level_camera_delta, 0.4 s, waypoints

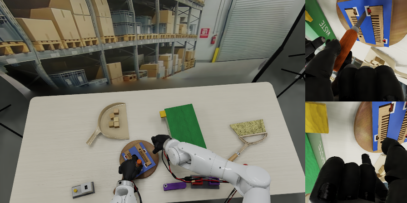R -1 1256 412, -67 72 -19, -7 -31 -95, 39, tips 7 -113 206, 12 -162 200, -3 -123 128, 10 -123 116, 29 -121 107. L -82 1228 327, 70 53 48, -61 9 79, 19, tips 2 130 218, -2 156 201, -14 122 126, 0 125 114, 14 123 106. Camera 1369, -1 87 49, 100 1 0

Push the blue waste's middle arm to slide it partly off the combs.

R500500500500500500499t500500500i500500500 L499505498499501503481t500500500i500500500
